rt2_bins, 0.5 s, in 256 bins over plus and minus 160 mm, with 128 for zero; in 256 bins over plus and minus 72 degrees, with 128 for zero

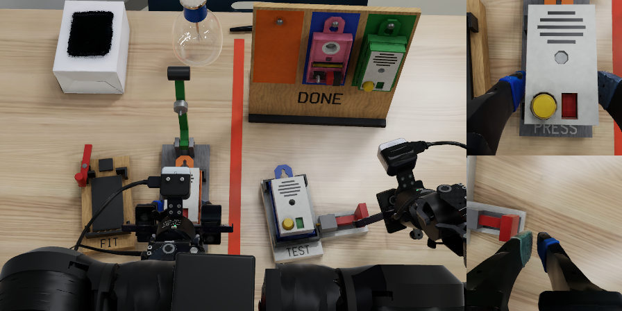R 253 -243 87, 40 13 -91, 34 -94 1, 3. L 254 82 57, 69 1 -73, 1 -100 0, 60. Camera -99 -8 1012, 42 1 -91, 2 -100 0

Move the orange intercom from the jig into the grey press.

0 128 128 128 128 128 128 248 128 128 128 128 128 128 201
